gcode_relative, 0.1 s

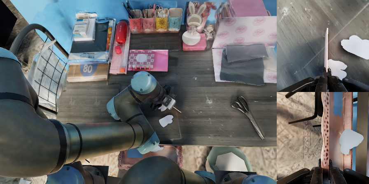R 95 -32 -55, 74 5 -67, 67 0 74, 11. L 376 -25 46, 20 -26 -95, -76 57 -31, 2. Camera 17 -2 863, 44 11 -89, 5 -99 -10

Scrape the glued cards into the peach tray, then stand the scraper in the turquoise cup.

T1 G91 G1 X0.0 Y0.0 Z0.0 A0.0 B0.0 C0.0 S0.0
T2 G91 G1 X-4.1 Y3.2 Z-0.4 A0.0 B0.0 C0.2 S0.0
